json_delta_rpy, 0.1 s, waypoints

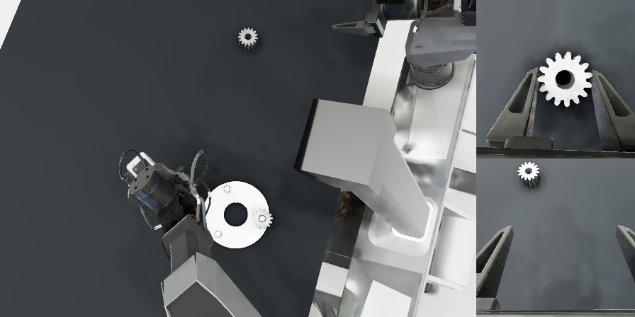R 179 -337 147, 84 -3 -55, -2 -100 1, 88. L 430 75 18, 48 -28 -83, -50 -87 0, 42. Camera 249 129 905, 5 -16 -99, -96 -29 0

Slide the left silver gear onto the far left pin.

{"right": {"position": {"x": 36.4, "y": 5.8, "z": -0.7}, "rotation": {"roll": -0.5, "pitch": 5.7, "yaw": 2.8}, "grip": 0.86}, "left": {"position": {"x": 3.7, "y": -4.0, "z": 19.8}, "rotation": {"roll": -0.7, "pitch": -1.0, "yaw": -0.3}, "grip": 0.34}}
